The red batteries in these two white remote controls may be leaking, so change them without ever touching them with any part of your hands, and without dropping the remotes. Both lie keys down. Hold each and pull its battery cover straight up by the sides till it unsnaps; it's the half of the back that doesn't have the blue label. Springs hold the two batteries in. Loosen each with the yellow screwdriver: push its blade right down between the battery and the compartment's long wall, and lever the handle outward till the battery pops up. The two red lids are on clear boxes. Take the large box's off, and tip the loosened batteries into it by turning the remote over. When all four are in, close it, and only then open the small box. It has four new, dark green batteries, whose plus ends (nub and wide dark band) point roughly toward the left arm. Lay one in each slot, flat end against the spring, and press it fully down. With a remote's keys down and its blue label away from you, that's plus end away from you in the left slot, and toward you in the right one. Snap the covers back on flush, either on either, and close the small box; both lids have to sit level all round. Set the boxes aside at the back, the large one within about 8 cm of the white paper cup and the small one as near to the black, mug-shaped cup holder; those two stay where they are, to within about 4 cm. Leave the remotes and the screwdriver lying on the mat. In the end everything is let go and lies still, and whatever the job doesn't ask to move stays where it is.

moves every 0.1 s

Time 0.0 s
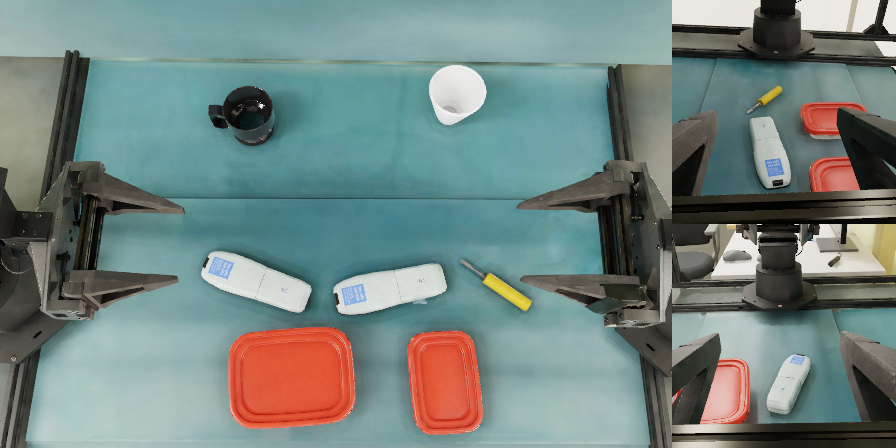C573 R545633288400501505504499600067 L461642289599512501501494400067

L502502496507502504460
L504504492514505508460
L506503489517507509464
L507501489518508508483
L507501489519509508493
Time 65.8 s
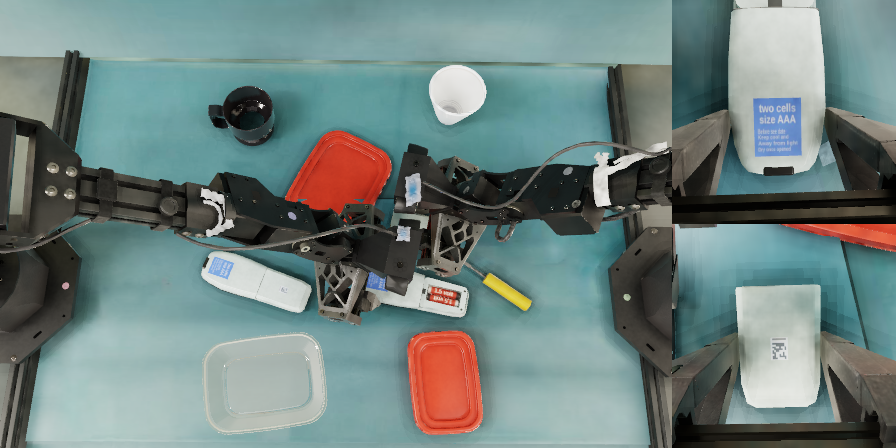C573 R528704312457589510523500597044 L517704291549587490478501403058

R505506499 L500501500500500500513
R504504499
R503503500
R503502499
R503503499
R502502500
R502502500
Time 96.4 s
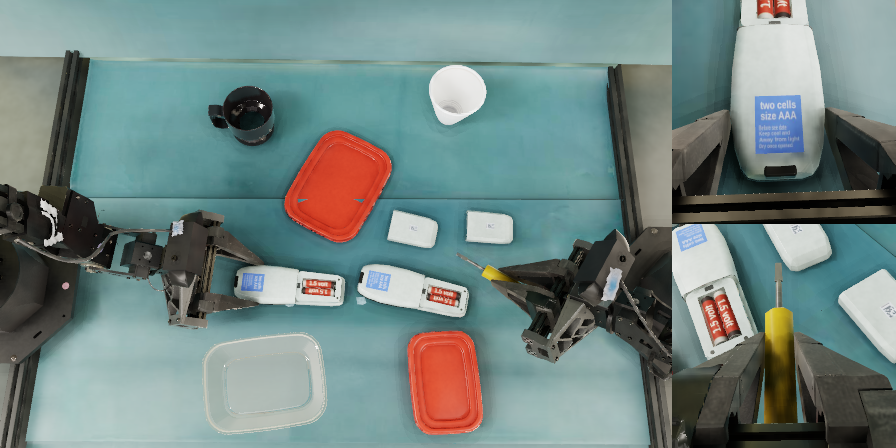C573 R553691292428556541556512582015 L474703291580559493492499400052

R464488490489483495490
R461485487493479494490
R462485487498477493490
R464485490501478493490
R466486491503478494490
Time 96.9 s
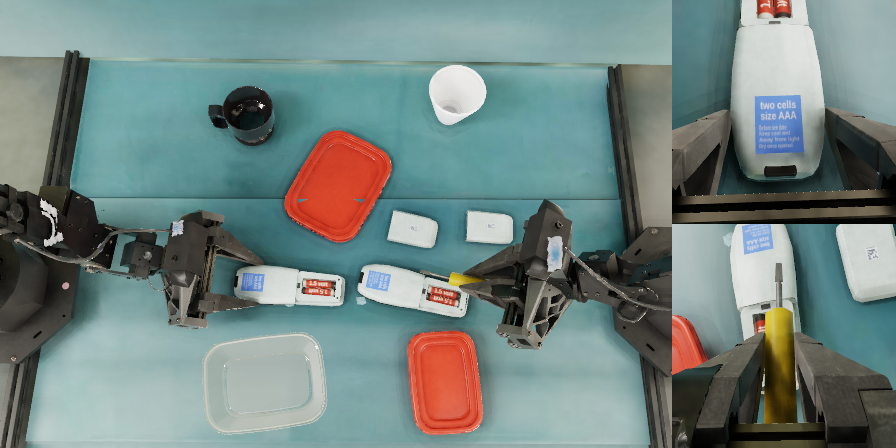C573 R542688289428568515532513594015 L474703291580559493492499400052

R468487492504478495490
R470488494505479494490
R471489495507479493490
R474491495506481494490
R479491497506487495490
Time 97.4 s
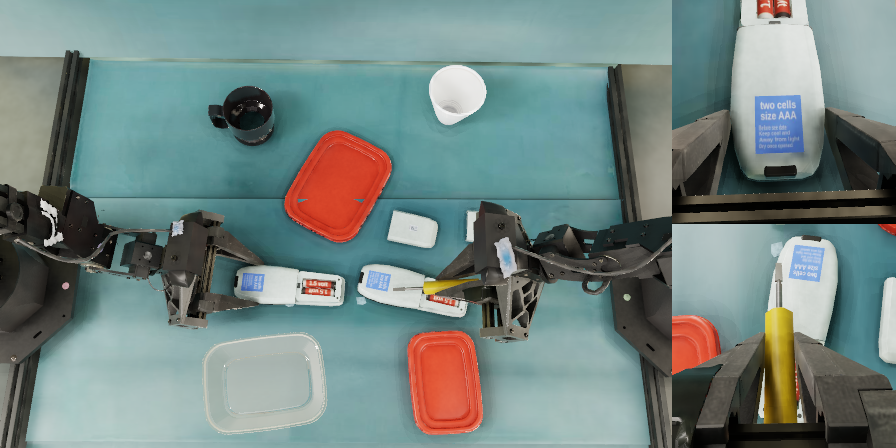C573 R533686287434575499504505600015 L474703291580559493492499400052

R480491498508486494490
R478491498511482493490
R476491499511480493490
R475490499510481493490
R476489500510482493490
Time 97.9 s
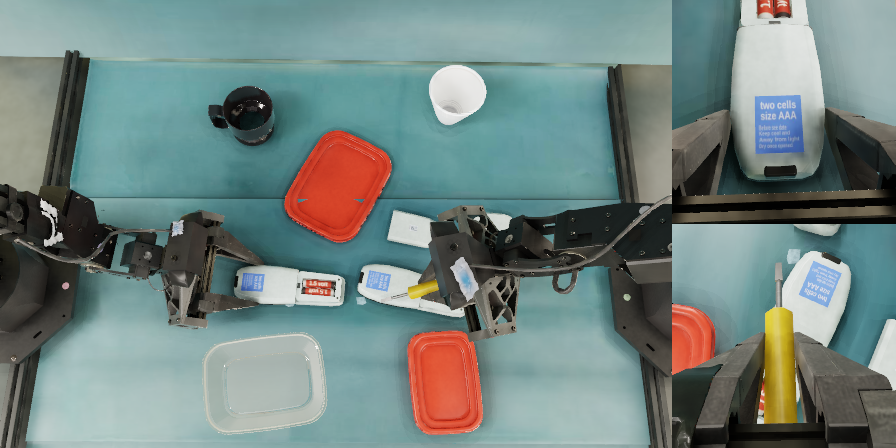C573 R528685286446584494478493597015 L474703291580559493492499400052

R481491499507488496490
R482491500506489497490
R482491499506489497490
R482491499506488497490
R481491498507488497490
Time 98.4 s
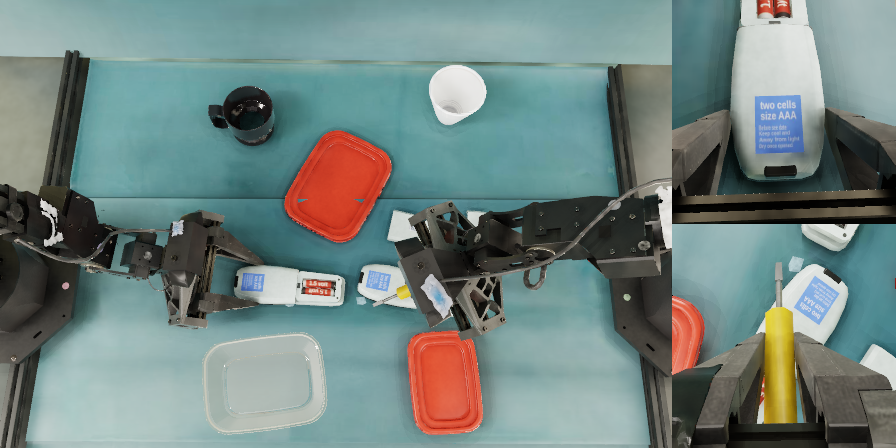C573 R524684286454589493460487591015 L474703291580559493492499400052

R481490498507488497490
R481490497507488497490
R484490496505491498490
R487492496503495500490
R488492497502497502490
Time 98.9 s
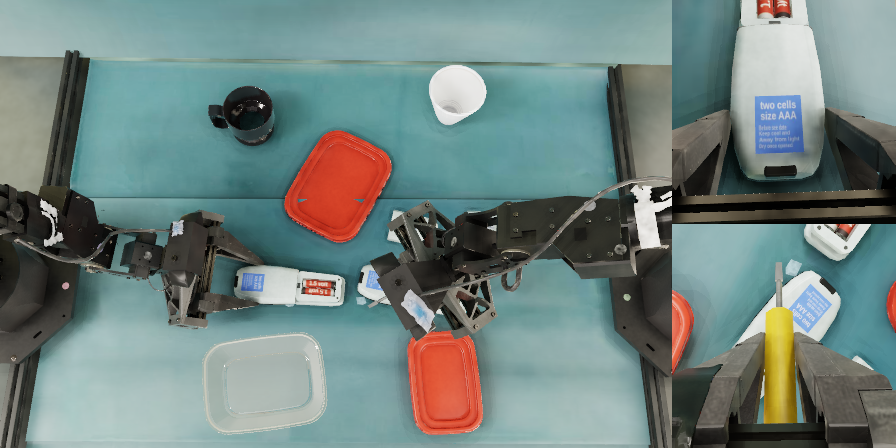C573 R522684286461592495450484585015 L474703291580559493492499400052

R489492497501498503490
R488491497500498503490
R489492497
R491493497
R496496498
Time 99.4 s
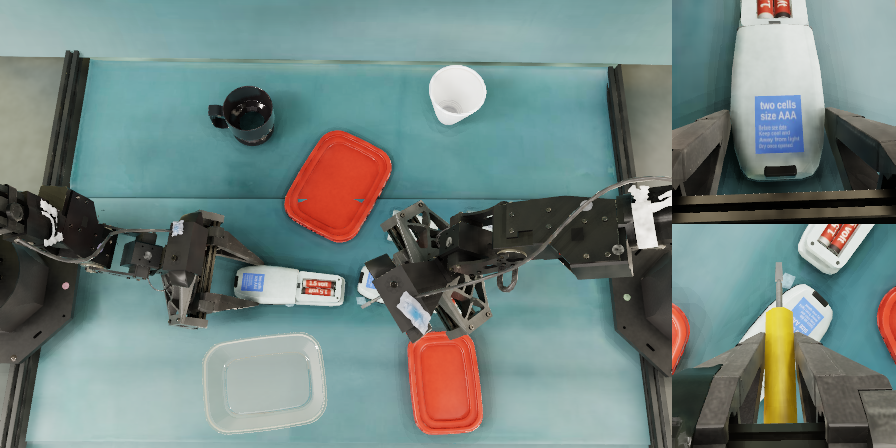C573 R519682286459591494449482584015 L474703291580559493492499400052

R498498499
hold
hold
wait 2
R496499500504494497490
R491498498509488494490
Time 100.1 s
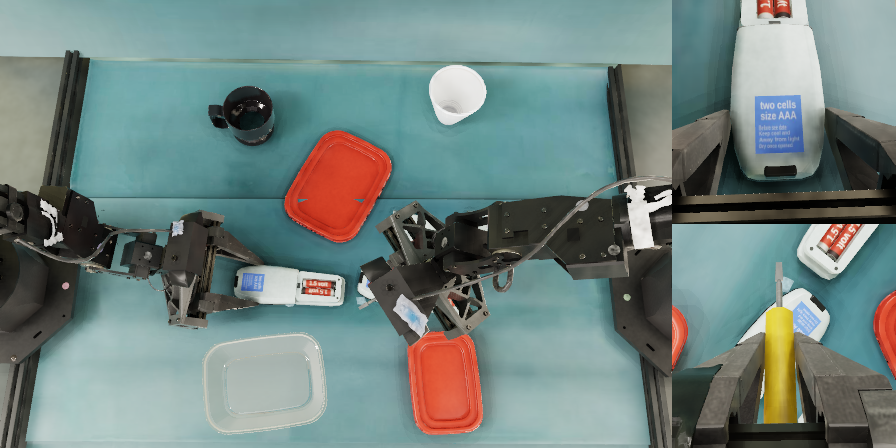C573 R518681286461592495445481581015 L474703291580559493492499400052

R489499498512485491490
R488498498513484490490
R488497499513484491490
R489497500513484491490
R488497500514485491490
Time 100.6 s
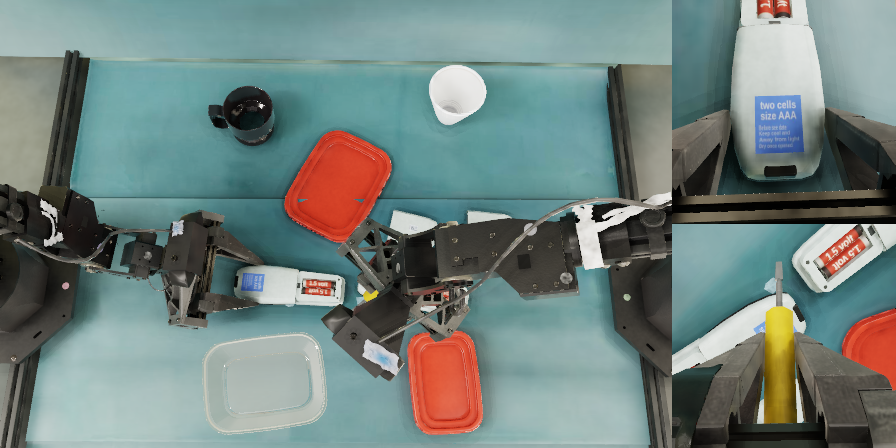C573 R513681285475597505424477561015 L474703291580559493492499400052

R489496500514485491490
R488496499515485490490
R488495500516486490490
R488494500516487491490
R488494500516487491490
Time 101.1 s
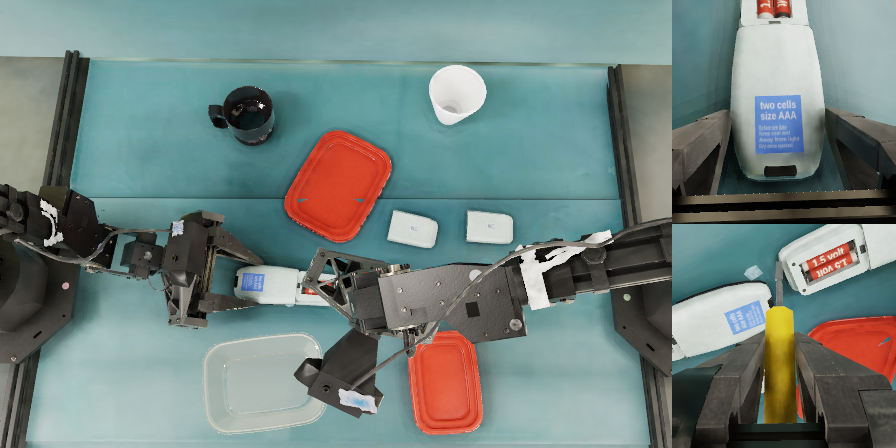C573 R507680284487597522409480537015 L474703291580559493492499400052

R487494501517488490490
R487493501518489490490
R487493501519490490490
R487491501519491491490
R487491501520492491490
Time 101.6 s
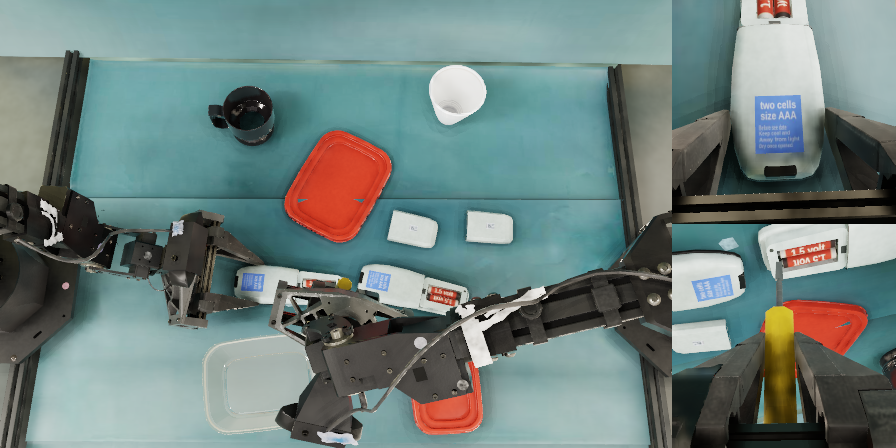C573 R501679284497589545402488517015 L474703291580559493492499400052

R486490502520493491490
R486490502521495491490
R485490502521496491490
R485495503518498493490
R486499503514500496490
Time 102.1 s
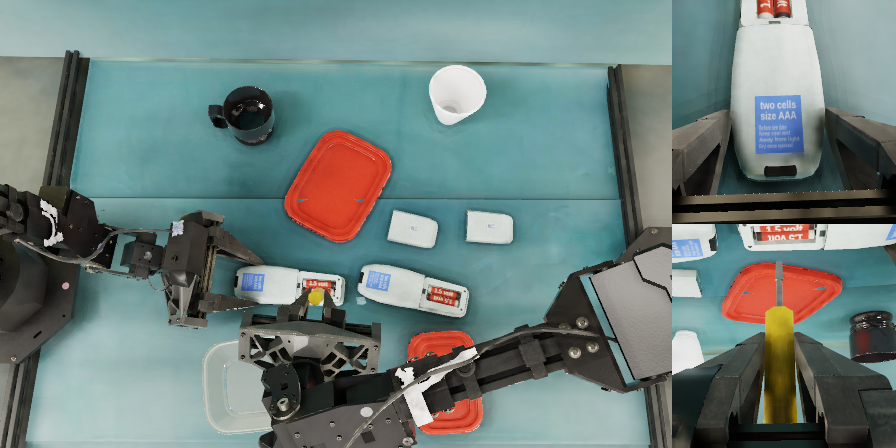C573 R494679283505574567400500508015 L474703291580559493492499400052

R488500505511501498490
R492496504507501499490
R497498503504500500490
R499497503
R499499502
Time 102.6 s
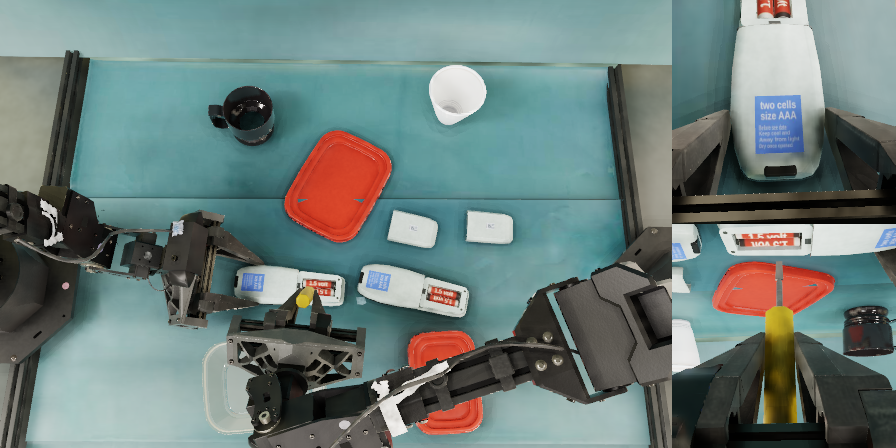C573 R491682284507569572400501509015 L474703291580559493492499400052

R501498502
R502499504
R502500503
R502502504
R502500505
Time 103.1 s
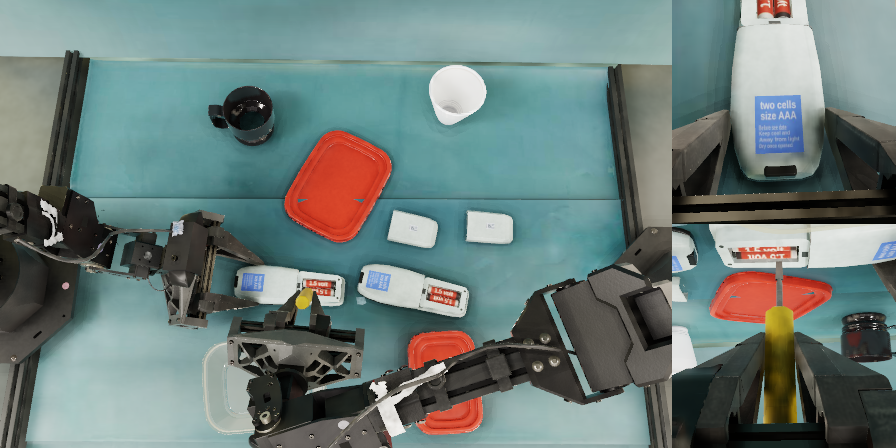C573 R491684284507569572400501508015 L474703291580559493492499400052

R502497504
R502495505
R502494504
R503494505
R503495504
R502493503
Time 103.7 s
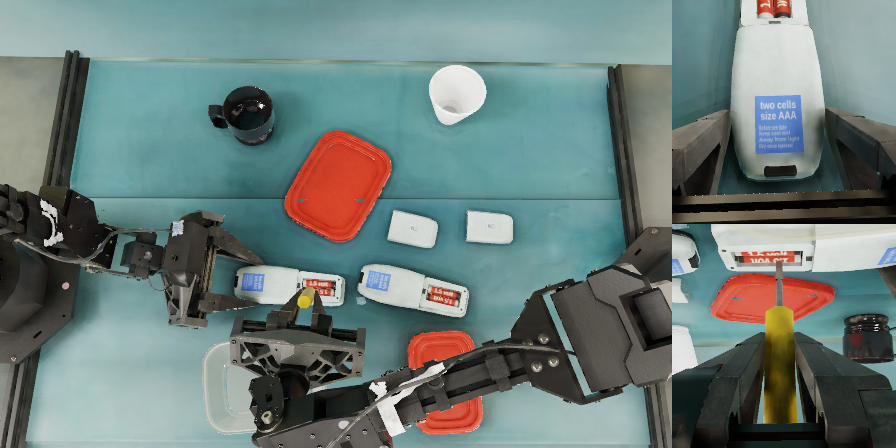C573 R492685284507568573400502508015 L474703291580559493492499400052

R500493502
R500493501
R500494501
R500494500
R500494500
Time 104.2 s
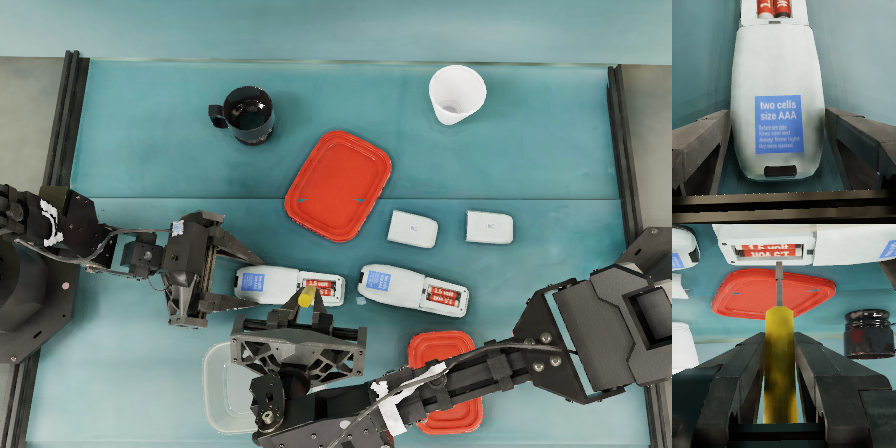C573 R492684285507568573400501509015 L474703291580559493492499400052

R500497501
R500500500
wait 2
R500504503502499501490
R500508506503497501490
R501509505503498501490
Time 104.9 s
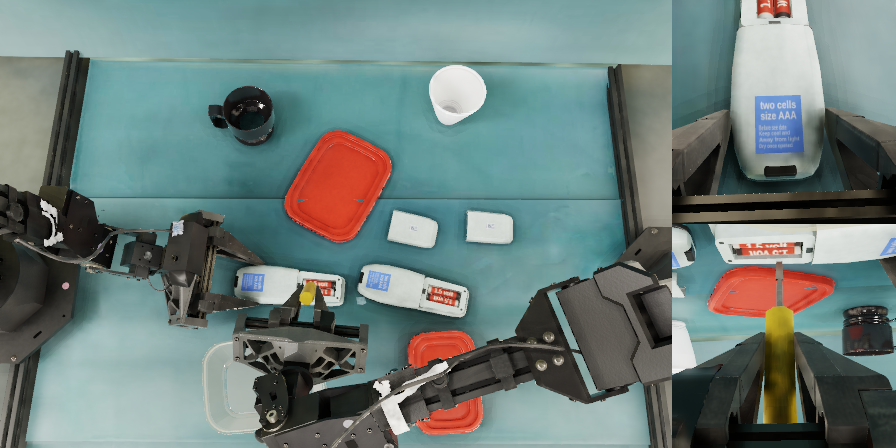C573 R492685286505566575400500507015 L474703291580559493492499400052

R500509502
R500506501
R500506501
R501505503
R501505504
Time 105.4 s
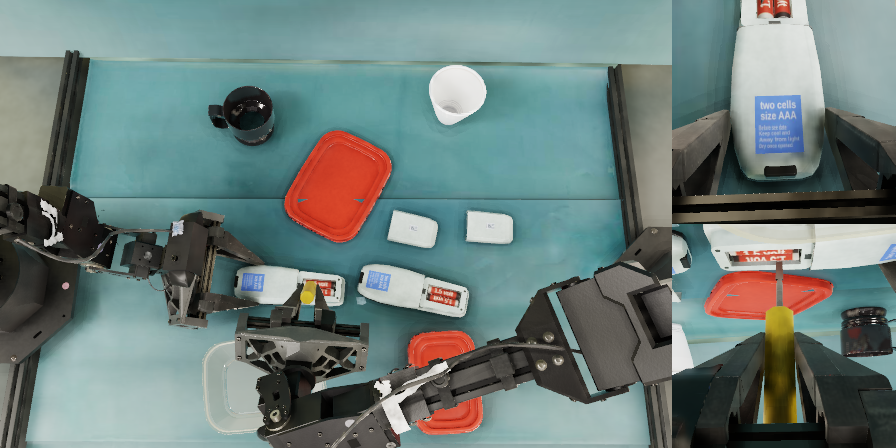C573 R492687287504566575400499507015 L474703291580559493492499400052

R501504507493499499490
R501503510486499500490
R501502508488500500490
R501503507487500500490
R501504508486500500490
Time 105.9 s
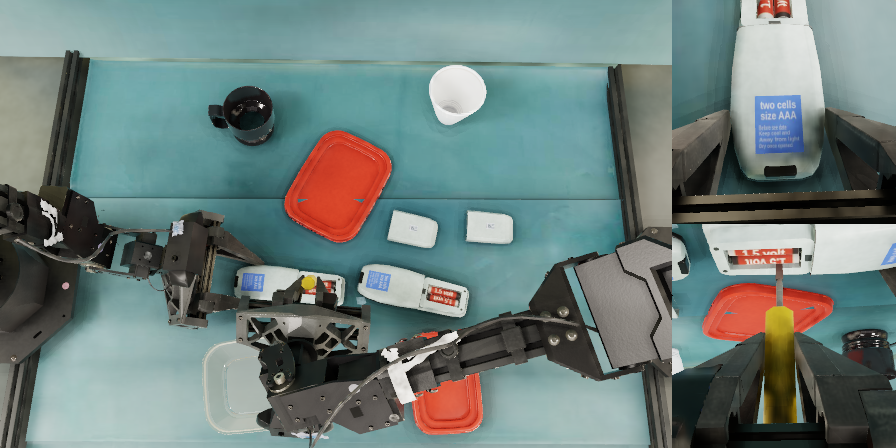C573 R492687289503577564400498507015 L474703291580559493492499400052

R500503507487500500490
R501504507487500500490
R502505507486500500490
R501504507487500500490
R501504504492500500490
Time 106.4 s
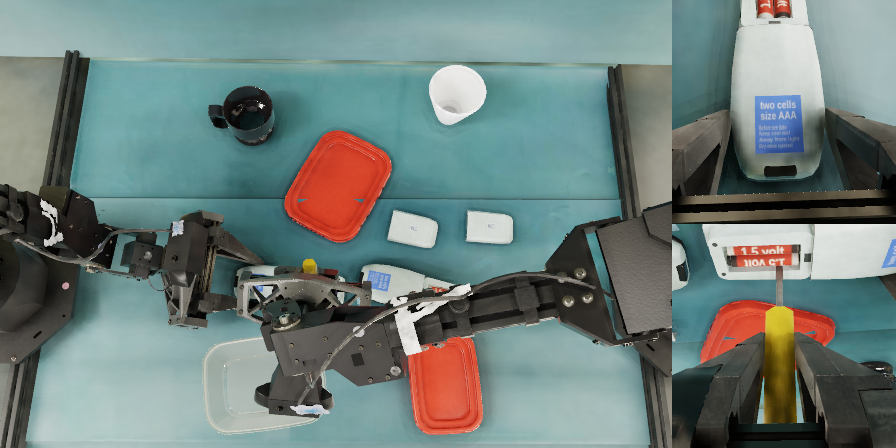C573 R492687292502587549400498507015 L474703291580559493492499400052

R501504502496500500490
R501504501
R501504500
R500504500
R501504500
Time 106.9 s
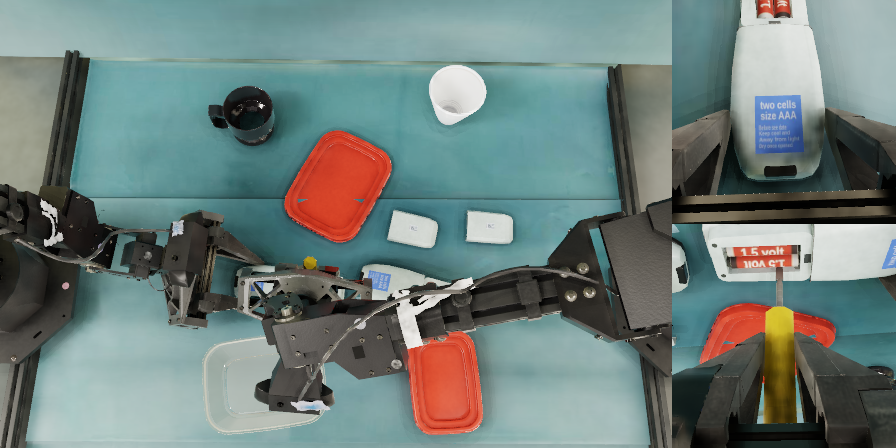C573 R492688292502588547400498507015 L474703291580559493492499400052

R501503500
hold
R500502501
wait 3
R500501502495500500490
R500501504490500500490
R500501505487500501490
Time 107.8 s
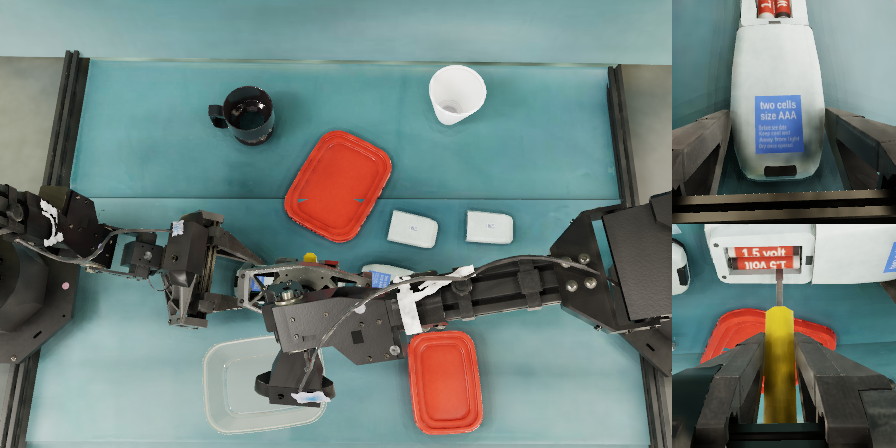C573 R492688293502592540400499506015 L474703291580559493492499400052

R501502505486500501490
R501502505486500501490
R501502505486500501490
R501503506486501501490
R501503505486501501490
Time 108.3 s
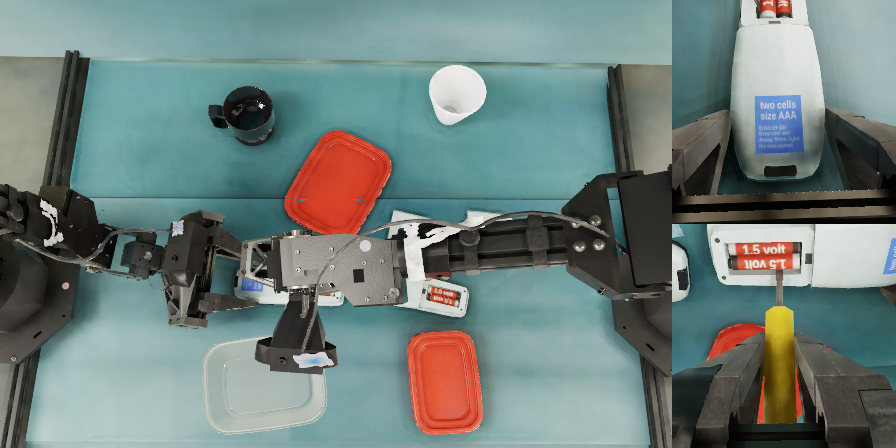C573 R493689296500598520400499506015 L474703291580559493492499400052

R501503505485501501490
R501503504485501501490
R501503505485501501490
R501503504485500501490
R501502503491501500490
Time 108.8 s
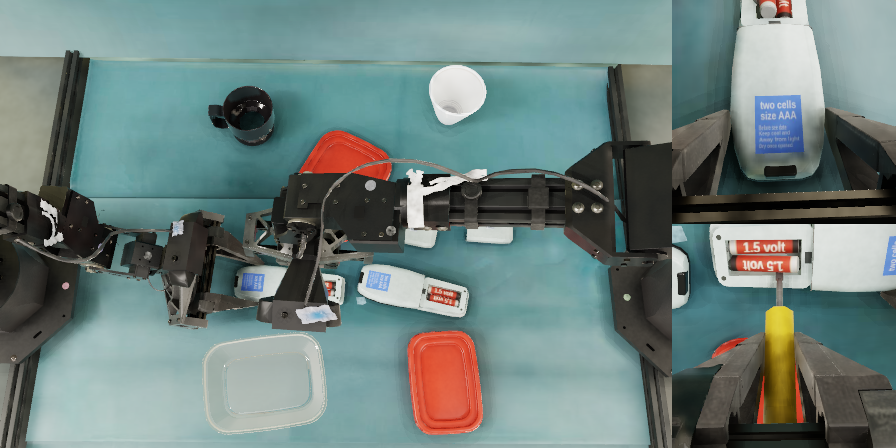C573 R493690298499600499400499506015 L474703291580559493492499400052

R500501501496501500490
R500493504
R500484509
R499477508
R498473506
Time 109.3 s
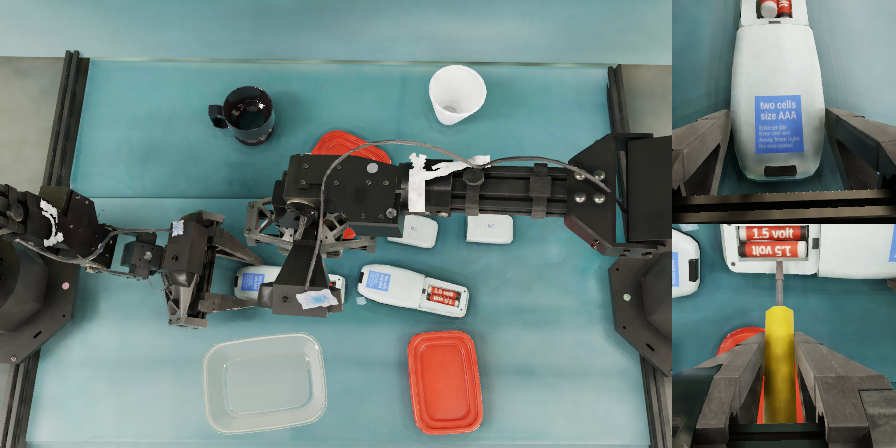C573 R494686300501600496400501507015 L474703291580559493492499400052

R496474503
R496477499
R496483498499523501490
R496489498499546500490
R496491498500558500490
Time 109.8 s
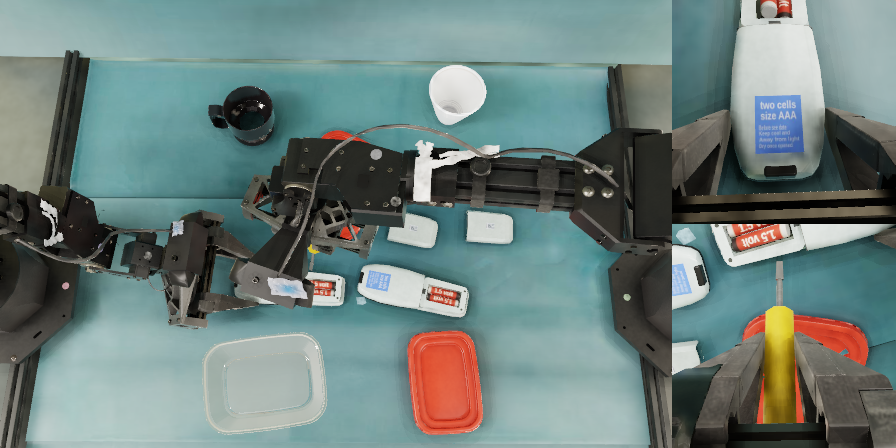C573 R494681301501600497409502542015 L474703291580559493492499400052

R496493498499560500490
R496494498499561500490
R495495498499561499490
R495494498499561499490
R496495498499561499490
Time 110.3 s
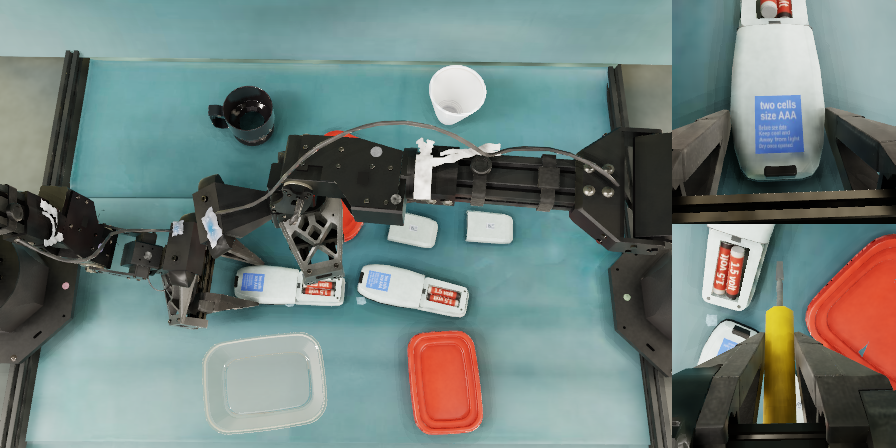C573 R495680301501600496487504599015 L474703291580559493492499400052

R496498499499561499490
R496498498500561499490
R496498499500561499490
R496498499500561499490
R497498497494543498490
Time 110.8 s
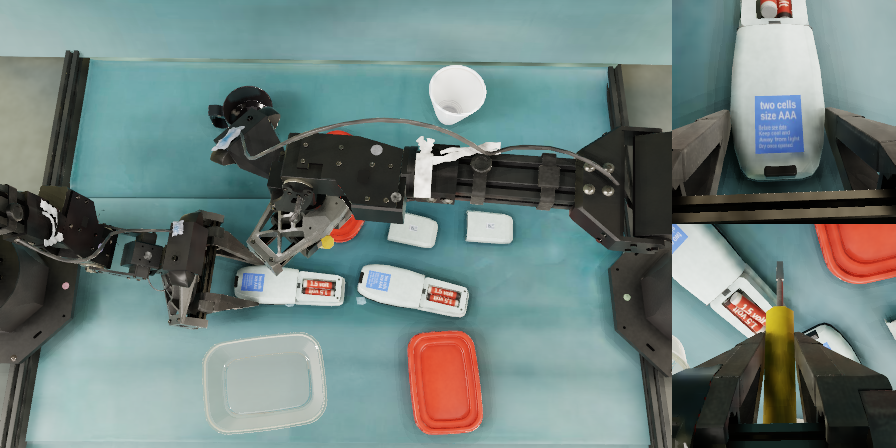C573 R495680300502600494574502567015 L474703291580559493492499400052

R498498496488526499490
R499499496485517499490
R499499496484516498490
R499501494483516497490
R499502493483515496490
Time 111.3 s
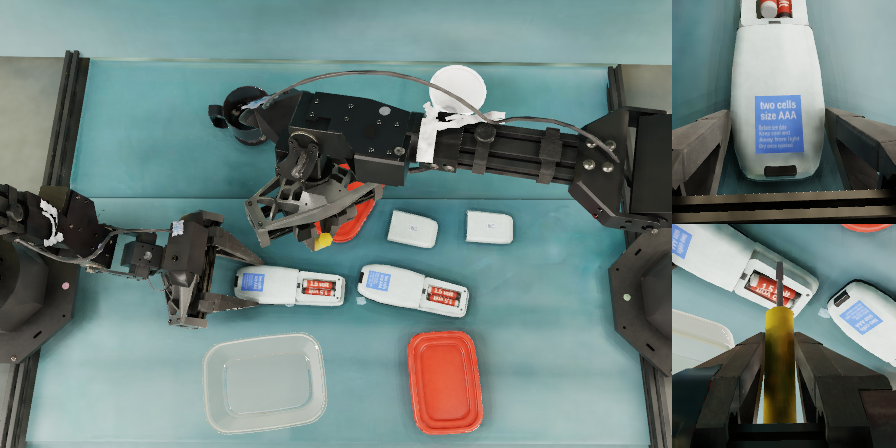C573 R496678299500596472590512541015 L474703291580559493492499400052

R498503493483515496490
R498504493482515495490
R499504493482514494490
R500504494482514494490
R500505493482513493490
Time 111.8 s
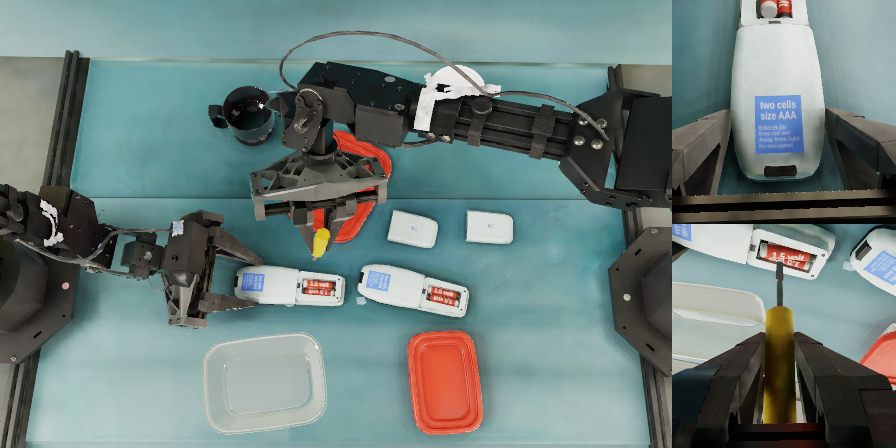C573 R496677297497586449598513518015 L474703291580559493492499400052

R500506493481513492490
R501508493481512491490
R502508493481512491490
R502512493485509492490
R501515493489506493490
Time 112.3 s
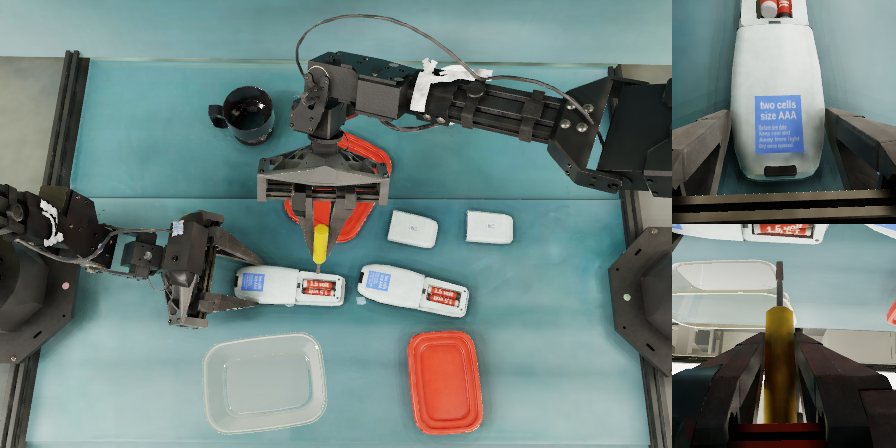C573 R497678296495572431600506499015 L474703291580559493492499400052

R501515492492503495490
R501515492493503495490
R501515492494503495490
R501515493494503495490
R500512495495503496490
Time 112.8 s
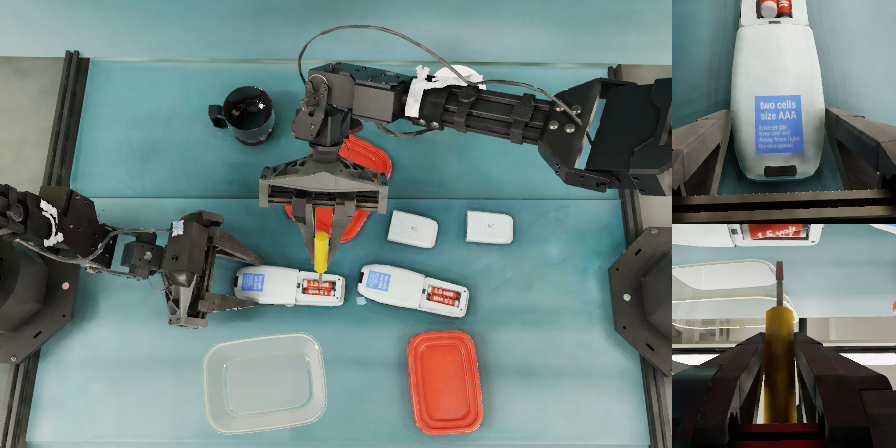C573 R497681294496567426600502496015 L474703291580559493492499400052

R500510496496502497490
R500507498497501497490
R500507497498501497490
R500507497
R500506497
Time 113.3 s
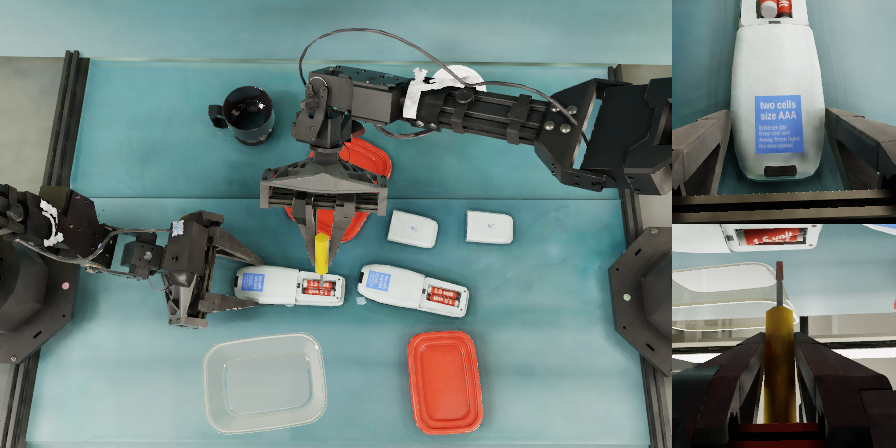C573 R497682293496566425600500494015 L474703291580559493492499400052

R499504497
R500503498
R500502498
hold
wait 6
R501505498501500501490
